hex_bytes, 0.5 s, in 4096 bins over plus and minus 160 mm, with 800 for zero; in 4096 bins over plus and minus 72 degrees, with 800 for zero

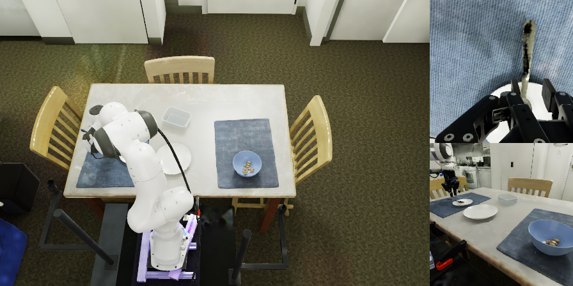R -515 1497 912, 0 100 -1, -21 1 98, 30. Camera 1563, 1 84 54, 100 -1 0

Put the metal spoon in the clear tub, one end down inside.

8057F893E7FA807819A83
